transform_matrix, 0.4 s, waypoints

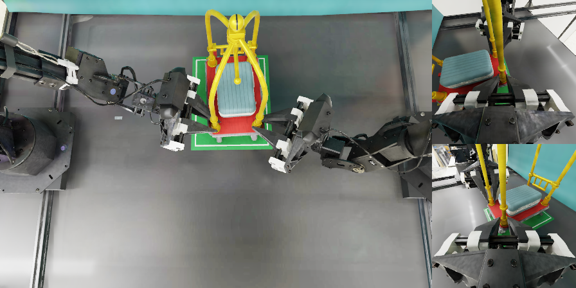R 54 -60 83, 40 85 -34, 90 -43 -1, 15. L 50 37 85, -17 -85 -49, -98 19 0, 15. Camera -134 3 680, 23 5 -97, 2 -100 -4
right matrix: 0.151 0.904 0.400 0.054 0.304 -0.427 0.852 -0.060 0.941 -0.007 -0.339 0.083; gripper: 0.015
left matrix: -0.093 -0.982 -0.167 0.050 -0.483 0.191 -0.855 0.037 0.871 0.002 -0.492 0.085; gripper: 0.015

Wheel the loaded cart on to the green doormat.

right matrix: 0.150 0.901 0.408 0.062 0.311 -0.434 0.845 -0.062 0.939 0.000 -0.345 0.079; gripper: 0.000
left matrix: -0.088 -0.982 -0.167 0.057 -0.489 0.188 -0.852 0.036 0.868 0.007 -0.497 0.081; gripper: 0.000
